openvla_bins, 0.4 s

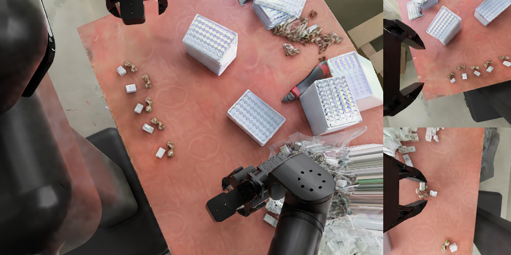R 109 178 915, -18 37 91, -53 -82 23, 55. L -132 -290 930, 0 27 96, -100 9 -3, 94. Camera 952, 0 -27 -96

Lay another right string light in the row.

126 118 102 128 153 166 131 128 128 128 128 128 128 254
